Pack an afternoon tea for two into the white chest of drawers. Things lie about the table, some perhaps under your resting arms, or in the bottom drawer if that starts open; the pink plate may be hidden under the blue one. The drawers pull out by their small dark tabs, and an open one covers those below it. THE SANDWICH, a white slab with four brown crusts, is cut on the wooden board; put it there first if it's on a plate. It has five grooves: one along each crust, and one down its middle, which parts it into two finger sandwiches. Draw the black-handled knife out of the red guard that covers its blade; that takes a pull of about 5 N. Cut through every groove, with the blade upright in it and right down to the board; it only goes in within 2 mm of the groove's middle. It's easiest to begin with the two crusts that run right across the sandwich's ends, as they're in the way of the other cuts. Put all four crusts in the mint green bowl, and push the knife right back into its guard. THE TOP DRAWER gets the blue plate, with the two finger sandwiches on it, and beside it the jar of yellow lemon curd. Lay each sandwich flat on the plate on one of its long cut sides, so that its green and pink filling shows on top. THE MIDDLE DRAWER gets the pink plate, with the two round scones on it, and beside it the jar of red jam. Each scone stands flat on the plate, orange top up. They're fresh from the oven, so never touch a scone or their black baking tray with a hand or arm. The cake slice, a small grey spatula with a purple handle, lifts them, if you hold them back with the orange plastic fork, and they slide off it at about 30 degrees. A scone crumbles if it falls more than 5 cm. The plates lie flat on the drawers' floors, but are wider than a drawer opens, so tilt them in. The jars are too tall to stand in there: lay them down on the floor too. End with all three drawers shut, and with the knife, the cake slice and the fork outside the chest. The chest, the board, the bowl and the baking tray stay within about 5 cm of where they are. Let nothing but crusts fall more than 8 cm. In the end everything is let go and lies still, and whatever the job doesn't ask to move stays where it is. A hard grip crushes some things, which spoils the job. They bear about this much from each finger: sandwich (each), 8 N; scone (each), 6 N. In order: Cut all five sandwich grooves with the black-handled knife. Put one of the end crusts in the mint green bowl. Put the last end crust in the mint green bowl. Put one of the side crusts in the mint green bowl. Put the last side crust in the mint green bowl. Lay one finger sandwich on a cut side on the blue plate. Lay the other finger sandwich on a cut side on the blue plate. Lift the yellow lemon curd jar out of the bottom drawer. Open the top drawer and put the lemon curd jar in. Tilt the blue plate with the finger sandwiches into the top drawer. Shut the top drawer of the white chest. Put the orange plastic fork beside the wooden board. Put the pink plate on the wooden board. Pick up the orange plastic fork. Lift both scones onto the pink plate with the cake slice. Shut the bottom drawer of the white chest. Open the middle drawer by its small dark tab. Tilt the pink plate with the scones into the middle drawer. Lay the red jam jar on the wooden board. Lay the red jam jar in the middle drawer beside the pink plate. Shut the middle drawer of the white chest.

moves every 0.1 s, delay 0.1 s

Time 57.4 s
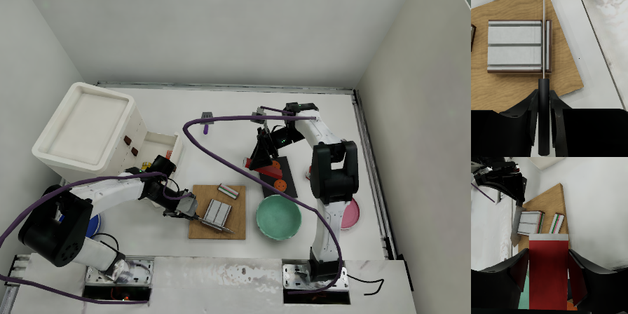C562 R516709355412541477509563577050 L471730314574561472465499406014

L501506503
L500505502
L499504502
L498502501
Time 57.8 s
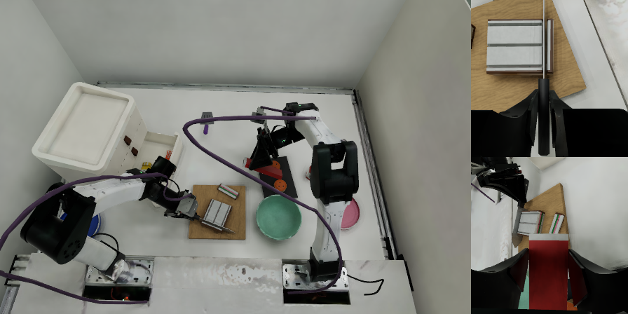C562 R516709355412541477509563577050 L472731314575560472465500407014

L498500501
L498500501
L498500501
L499500502
L499500503
L499500503
L499500503
L499500502
L499500502
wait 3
L498499496499501501490
L496498491
L495497489
L495498489
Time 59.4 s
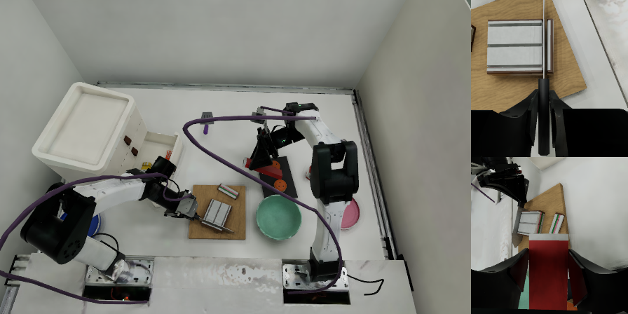C562 R516709355412541477509563577050 L471731314575560472464501407014

L496498490
L499491493
L500484495498501499490
L500484495
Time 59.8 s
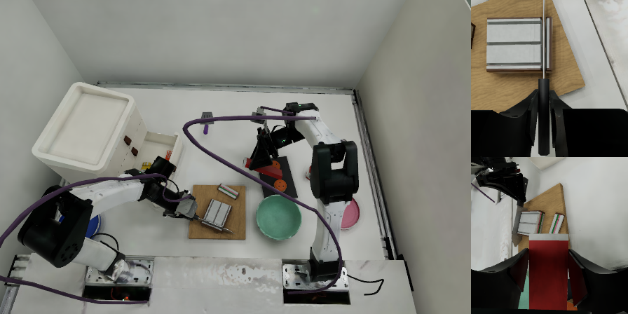C562 R516709355412541477509563577050 L470730313574562472464501407014

L502485498
L503488498500500497490
L503491498500500497490
L504491499500500496490
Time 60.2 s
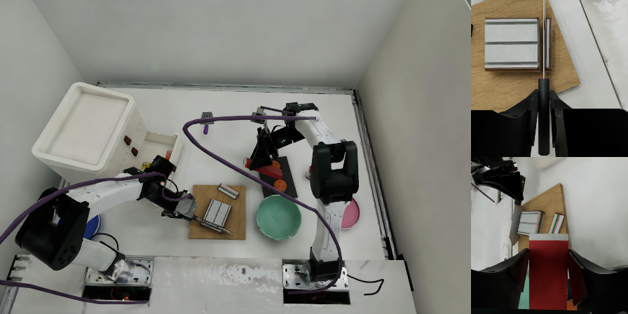C562 R516709355412541477509563577050 L470729313573563472464500407014

L504491498499500496490
L504492498499500497490
L504494498499500497490
L504494498499500497490
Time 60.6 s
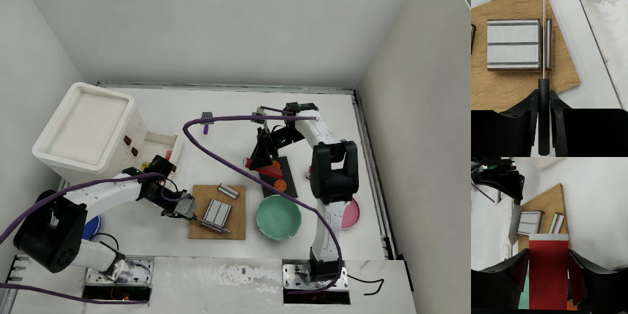C562 R516709355412541477509563577050 L470728313573563473464501407014

L504496498498500497490
L503497498
L502498499
hold
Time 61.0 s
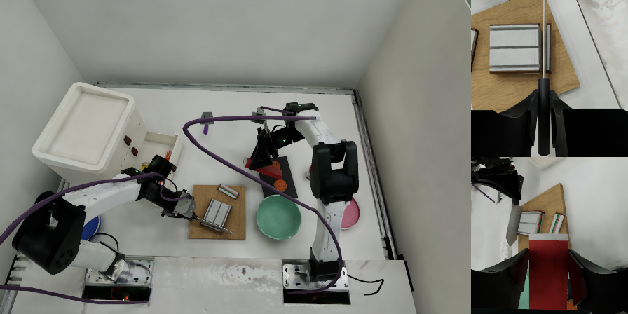C562 R516709355412541477509563577050 L471727313574561472464502407014

hold
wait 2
L497503494499500501490
L494505487498500502490
L492505483
